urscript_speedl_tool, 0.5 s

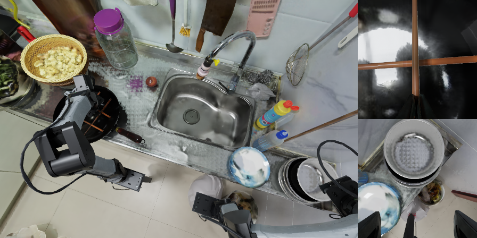R 437 500 -35, 42 89 17, 41 -2 -91, 68. L -428 742 356, -42 87 27, 50 -3 87, 6. Camera 819, 0 93 36, 100 0 0

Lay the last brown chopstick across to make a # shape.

speedl(in_tool([0.000, 0.000, 0.000, 0.00, 0.00, 0.00]), a=5) # right
rq_move(76) # right
speedl(in_tool([-0.011, -0.001, 0.014, 0.03, -0.03, 0.02]), a=5) # left
rq_move(255) # left
